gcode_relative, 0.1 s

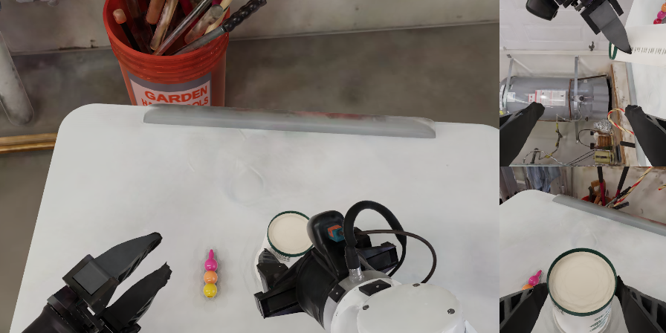R 487 -19 103, 68 34 -65, 42 -91 -2, 57. L 434 127 166, 77 -64 0, 0 0 -100, 83. Camera 165 15 777, 53 2 -85, 3 -100 0

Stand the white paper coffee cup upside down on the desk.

T1 G91 G1 X0.6 Y-1.6 Z-4.1 A-0.3 B0.0 C0.0 S46.7
T2 G91 G1 X0.0 Y0.0 Z0.0 A0.0 B0.0 C0.0 S84.4
